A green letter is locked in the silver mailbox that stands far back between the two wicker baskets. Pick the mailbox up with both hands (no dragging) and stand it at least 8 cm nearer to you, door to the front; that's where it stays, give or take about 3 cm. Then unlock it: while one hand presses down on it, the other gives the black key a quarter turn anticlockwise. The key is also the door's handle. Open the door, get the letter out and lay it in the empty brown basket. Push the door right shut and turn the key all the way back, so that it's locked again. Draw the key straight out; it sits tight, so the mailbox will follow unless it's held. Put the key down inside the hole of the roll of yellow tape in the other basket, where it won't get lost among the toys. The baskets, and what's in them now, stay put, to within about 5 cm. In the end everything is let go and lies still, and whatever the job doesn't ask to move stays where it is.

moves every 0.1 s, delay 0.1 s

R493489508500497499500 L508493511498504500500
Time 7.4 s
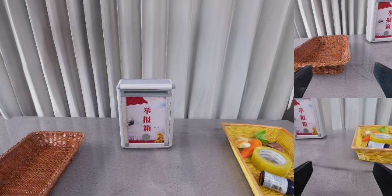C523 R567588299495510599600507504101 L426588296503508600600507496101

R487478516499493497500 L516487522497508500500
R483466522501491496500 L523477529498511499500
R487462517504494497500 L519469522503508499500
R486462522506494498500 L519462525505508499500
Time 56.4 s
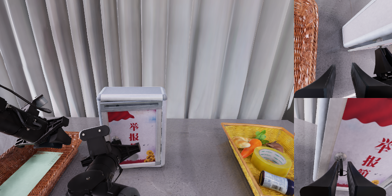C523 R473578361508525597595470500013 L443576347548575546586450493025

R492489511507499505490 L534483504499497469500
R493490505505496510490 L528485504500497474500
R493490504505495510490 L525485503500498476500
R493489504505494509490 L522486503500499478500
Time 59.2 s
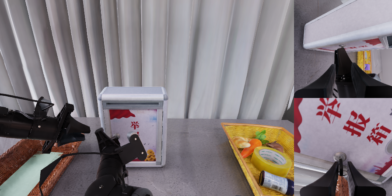C523 R476580363487519597538592487013 L458568349574547549555416497025

R496491503509495514490
R497491504509495514490
R497492504509495514490
R497492503509496516490
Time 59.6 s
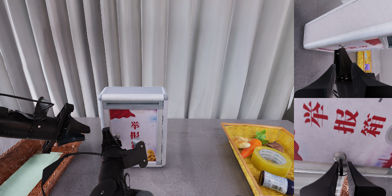C523 R476580363484514598514598488013 L458568349574547549555416498025

R497492504509496510490
R497492503508496503490
R497493503508495497490
R497493503508495495490
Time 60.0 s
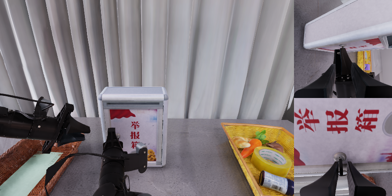C523 R476580363483510598498599489013 L458568349574547549555416498025

R497493503507496494490
R497493503507496494490
R497493503507496494490
R497493502507496494490
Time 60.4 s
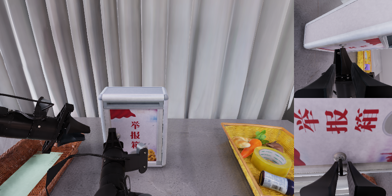C523 R476580364482509598498600491013 L458568349574547549555416498025

R495493501506496494490
R494493499505496494490
R494494499504497495490
R493494498503497497490
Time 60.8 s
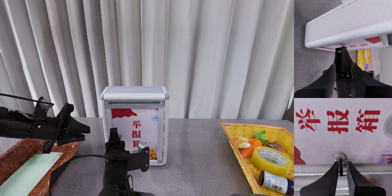C523 R477580365482507598500600493013 L458568349574547549555416498025

R494494498502498498490
R494495497502498498490
R494495497
R494495497
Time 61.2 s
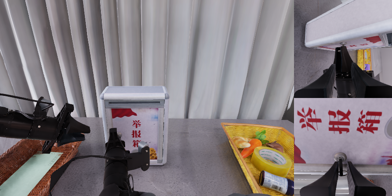C523 R477580365481506598503600494013 L458568349574547549555416498025

R495495497
R495496497
R496496498501498498506 L509505507500499500540
R497497498500498495500 L519510514500499500540
